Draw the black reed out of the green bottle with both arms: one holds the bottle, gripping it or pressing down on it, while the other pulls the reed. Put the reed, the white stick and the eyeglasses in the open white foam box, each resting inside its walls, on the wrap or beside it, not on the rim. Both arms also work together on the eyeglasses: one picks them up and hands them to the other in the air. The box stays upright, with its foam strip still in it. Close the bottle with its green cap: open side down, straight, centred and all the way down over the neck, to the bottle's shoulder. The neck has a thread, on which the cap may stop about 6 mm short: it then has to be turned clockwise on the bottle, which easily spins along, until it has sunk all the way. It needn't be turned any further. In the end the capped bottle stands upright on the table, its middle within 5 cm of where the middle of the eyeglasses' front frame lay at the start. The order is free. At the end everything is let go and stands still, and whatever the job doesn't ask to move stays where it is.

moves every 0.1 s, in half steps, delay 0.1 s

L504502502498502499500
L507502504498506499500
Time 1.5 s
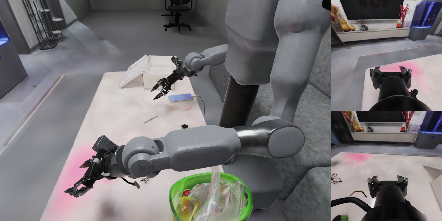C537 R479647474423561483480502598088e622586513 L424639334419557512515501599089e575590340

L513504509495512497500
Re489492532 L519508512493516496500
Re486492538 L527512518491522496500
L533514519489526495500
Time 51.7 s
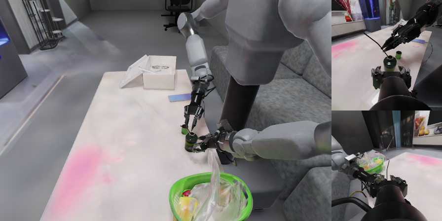C537 R525645400470542414412522541025e533563539 L530669405444562555571501570081e600557307

R497504487 L490508511
R497502492 L492504507
R500500496501502498494e506506501 L496502505502500501494
R501500498501502498494 L498500504502500501494
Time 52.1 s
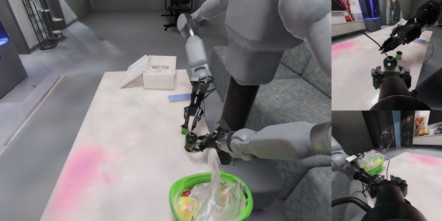C537 R525646399470542414412522541025e532564538 L529670406444562555571501570081e600559308

R501498498498500499487 L498500504500500500487
R500500500498500499489 L498498504500500500487
R500500500500500500491 L498498504500500500487
R500500500500500500494 L498496504502500501487
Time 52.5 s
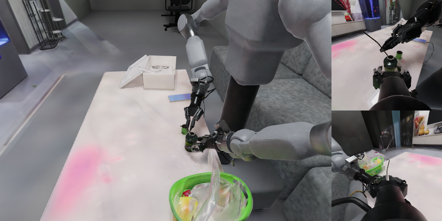C537 R524646398470543415412522542009e533565538 L529671406444562555571501570065e600559308

R500498500500500500495 L498498504502500501487
L499500502500500500487
L500500500500500500494
L500500500500500500494
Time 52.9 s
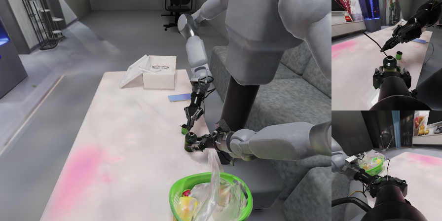C537 R525646398470543415412522542002e533565538 L529670406444561556571501570058e600559308

L500500500500500500494
R500500500500500500504 L500500500500500500504
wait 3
R499492497
R495482496
R490462493
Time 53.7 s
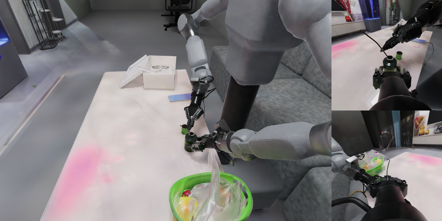C537 R525646398470543415412522542002e533564538 L529670406444561556571501570058e600559308

R485446490
R483432485
R483428485
R488446488e503488513
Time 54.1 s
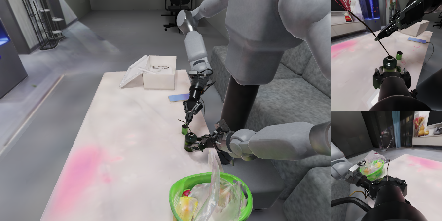C537 R522635397470543415412522542002e532560540 L529670406444561556571501570058e600559308

R487446489e505490512
R487438489
R490446488
R487452505500500500500
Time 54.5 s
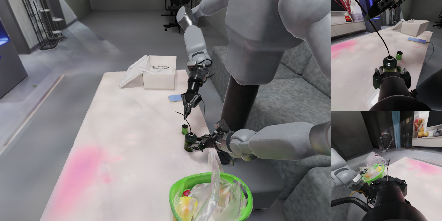C537 R519623394470543415412522542002e531557543 L529670406444561556571501570058e600559308

R481454520506502496500
R472458540508502497500 L500500500500500500530
R475472555509502495500 L500500500500500500530
R480490550509504495500e529470536 L500500500500500500522
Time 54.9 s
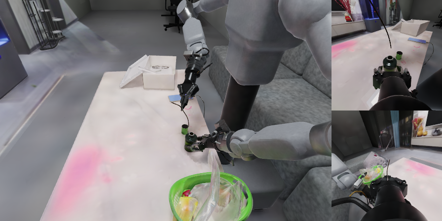C537 R515616401470548417413522544002e532550548 L529670406444561556571501570074e600559308

R484492546508504497500e532476534 L500500500500500500506
R484500559510504494500
R480502568512504493500
R483498543508502497500
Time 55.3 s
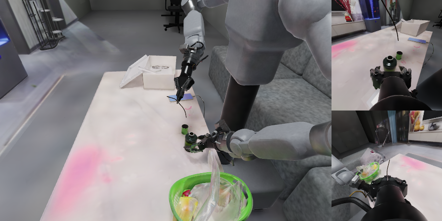C537 R512616411470554422415523548002e538543555 L529670406444561556571501570087e600559308

R484498541506502496500
R483504556510504494500
R475504570513506495500
R485500544508502497500
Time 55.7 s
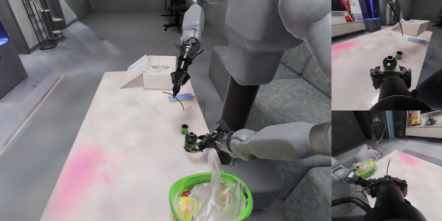C537 R508617425471562427417522552002e544535561 L529670406444561556571501570087e600559308

R483498543506502496500
R482502558510504494500
R475502570513506495500e543474521
R482500545508502497500e530488512
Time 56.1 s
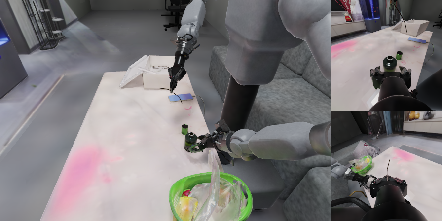C537 R505617434472567432419522555002e549529565 L529670406444561556571501570087e600559308

R485502544506502496500
R482506560512504495500
R473506574514506494500
R480500546508504497500
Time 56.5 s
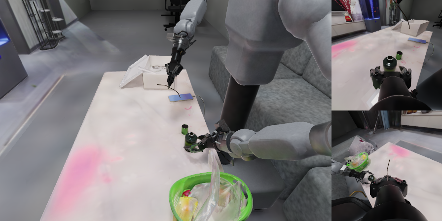C537 R502618447473574438421520558002e556525568 L529670406444561556571501570087e600559308

R479502548508504497500 L503494499
R482504560510502494500 L503490499
R471504573512506495500 L501486498
R479502548510504498500 L502492496
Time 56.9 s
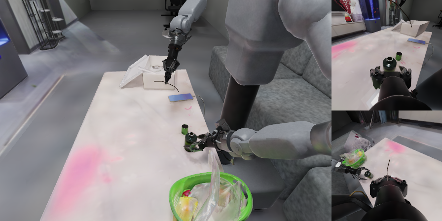C537 R498618459475579444423519561002e561521569 L529669406444561556571501570087e600558307

R482502547509504495500 L502482496
R482502560510504494500 L503472495
R470504574513506495500 L503464495
R479502548510502498500 L502476496
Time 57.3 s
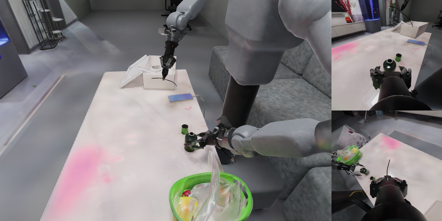C537 R495619470477584451426517565002e564518570 L529665406444561556571501570087e600555306

R480502546508502497500 L504472497
R481504562512504495500 L504462495
R472504575513506495500 L504452495
R482502549508504497500 L504466497
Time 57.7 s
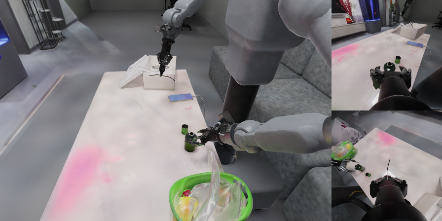C537 R491619481479588458427515567002e566517571 L530658405444561556571501570087e600550303

R482504551511504496500 L503468499
R481502562512504493500 L504464497
R474502576515504492500e463432489 L504456497
R477500565514504494500e470440489 L504470497498502499500
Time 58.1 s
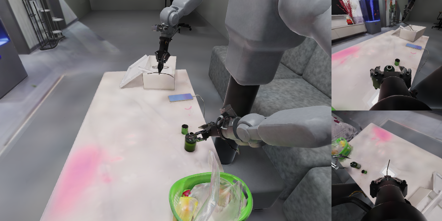C537 R489621490481591463429514569002e564511570 L530650405444561556571501570087e600544301

R473500578515506496500e478448489 L504480502496504498495
R474500576513504495500 L502480505495504496495
R476504575512504495500 L499474506495504496500
R482502551508504497500 L497480505
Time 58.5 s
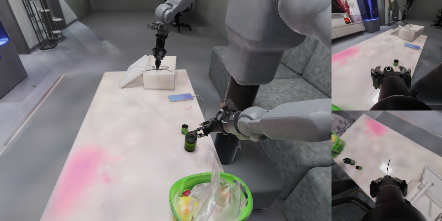C537 R485621504484595472432510572002e560502568 L531646405447564555573501569083e600540300

R488506552509504495500e479464488 L498490508496506498495
R491510564510502494500e476460486 L499498511491510496495
R485510580513504497500 L494494513491510496500
R491508554508504497500 L494492513496506498500
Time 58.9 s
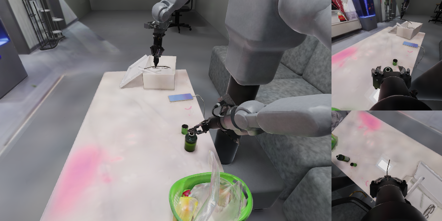C537 R483622516487597478433508574002e556496566 L531645407452568555576503564079e599540299

R496508549505502498500e478466485 L496496513495506497500
R497514565508502497500e474458480 L499502515492508494500
R499516580509502495500 L495496520492510494500
R497510552505502498500 L494498513495506497500
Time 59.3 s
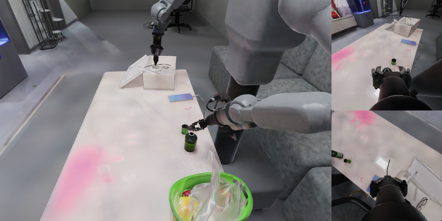C537 R482625528489598483435506575002e553491564 L531645409457573553580503560079e597542300

R498510555505502498500e478476485 L493496514495506497494
R500514564506502496500e474474480 L499502515492510494494
R500516582511504496500 L495496520493510496494
R503512553505502498500 L494498513495506497500
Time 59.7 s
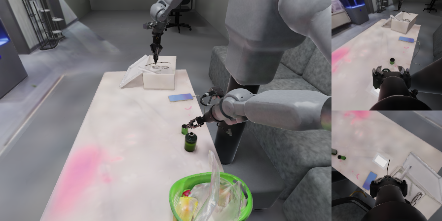C537 R481626537490598486436504576002e550488562 L531646412463577552583503556074e596545301

R501512552505500498500 L496498513495508497494
R501514565506502496500 L496500513492510494495
R501518579509504495500 L496498518492510494500
R498510555507502499500 L495496515495506497500
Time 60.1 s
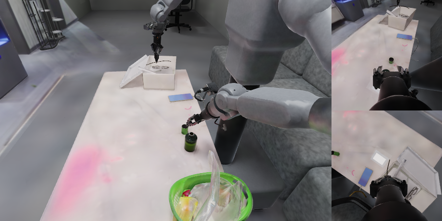C537 R482629549492599490437503577002e549488562 L531646414469581550587503550068e593550302

R499512553505500498500 L495498515495508497500
R500516563506500496500 L501504516492510494500
R501520579508502497500 L496504518491510496500e424502505
R497510547 L497504510495506497500e429486499
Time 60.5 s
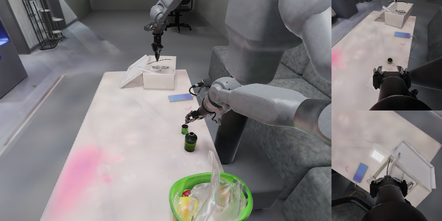C537 R483633563495600494438501578002e546490561 L531646418475585547590502544067e587555305

R499522544505502498500 L494512508494506499500
R499540548 L496524513493506496500
R501542552505502498500e484538501 L495522515493508496500e412490515
R500550540e479540498 L491530513495506497500e433500518
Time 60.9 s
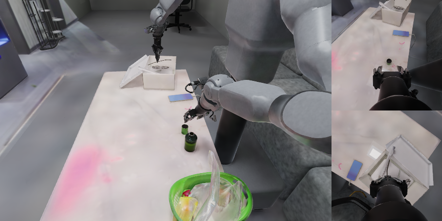C537 R483639572495600497438499579002e542495560 L530649421479587545592501540067e572554306

R499562529 L489538517
R503564526 L493542514
R500538518 L496526507
R498530513 L497524505e463498513
